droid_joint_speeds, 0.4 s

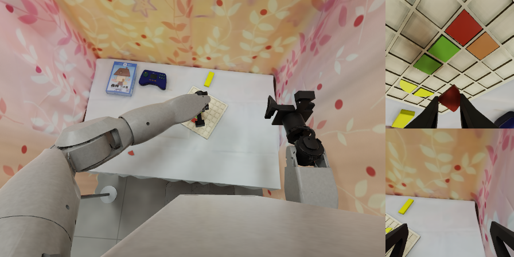R joints 31 -3 -3 126 -4 -27 0, 442 -248 351, 92 -1 -38, -1 -100 0, 89. L joints 37 23 -81 -68 -73 -13 56, 539 48 55, 30 8 -95, -18 98 3, 23. Torso joints -70. Base. Head 0 74. Camera 159 59 942, 28 0 -96, 1 -100 0

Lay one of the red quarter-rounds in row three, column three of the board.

[0.00, 0.00, 0.00, 0.00, 0.00, 0.00, 0.00, 0.01, 0.02, -0.28, -0.02, 0.42, -0.13, 0.18, -0.14, 0.77, 0.000, 0.000, 0.000, 0.000, 0.00, 0.00]
